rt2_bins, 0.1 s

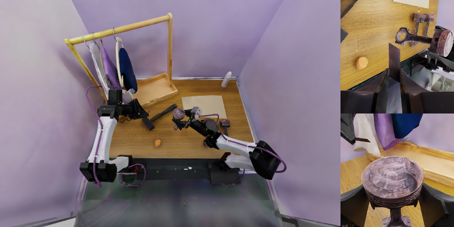R 250 -8 249, 57 81 16, 82 -58 -1, 71. L 247 177 268, 42 -65 -63, -4 -70 71, 16. Camera -143 40 976, 49 0 -87, -1 -100 0

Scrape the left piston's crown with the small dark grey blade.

0 128 128 128 128 128 128 165 130 131 119 135 118 120 255
